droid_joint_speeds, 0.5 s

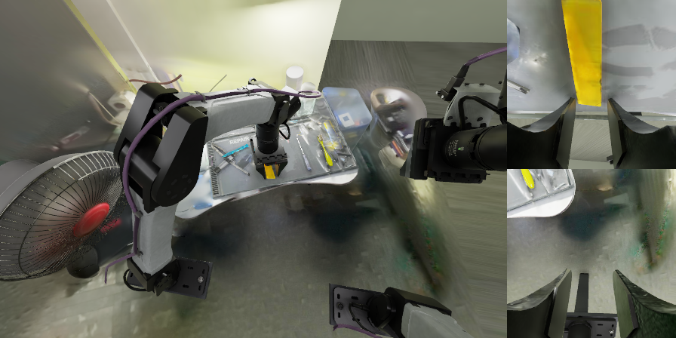R joints -5 71 67 -57 -3 -7, 268 -269 183, 48 1 -88, 4 -100 1, 45. L joints -31 126 93 -60 2 -50, 307 28 13, -6 0 -100, 32 -95 -2, 35. Camera 54 -2 564, 42 13 -90, 15 -99 -8

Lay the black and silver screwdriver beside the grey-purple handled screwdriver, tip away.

[0.00, 0.00, 0.00, 0.00, 0.00, 0.00, 0.48, 0.18, -0.47, -0.26, -0.06, -0.02, 0.94, 0.61]
